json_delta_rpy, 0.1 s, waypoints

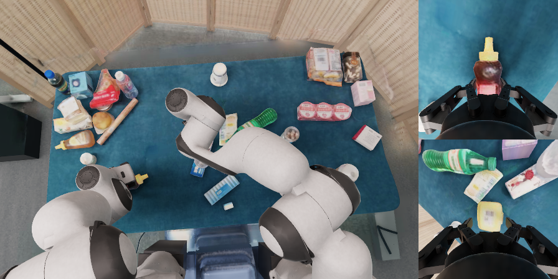R 592 107 84, 20 -20 -96, -67 68 -29, 85. L 310 414 19, 0 0 -100, -90 -44 0, 56. Camera 239 75 1100, 24 0 -97, 2 -100 0

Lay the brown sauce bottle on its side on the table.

{"right": {"position": {"x": 0.6, "y": 0.6, "z": -2.5}, "rotation": {"roll": 0.0, "pitch": 0.7, "yaw": 0.2}}, "left": {"rotation": {"roll": 0.0, "pitch": 0.1, "yaw": 0.0}, "grip": 0.19}}
